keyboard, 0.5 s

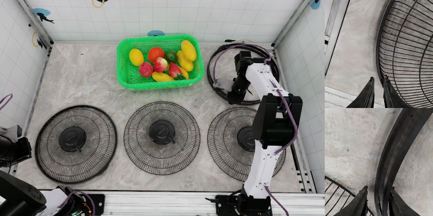R 311 838 427, 0 100 -4, 43 3 90, 23. L -488 775 165, -2 100 6, 90 -1 44, 11. Camera 857, 0 91 42, 100 0 0

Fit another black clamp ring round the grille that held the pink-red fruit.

R> s1
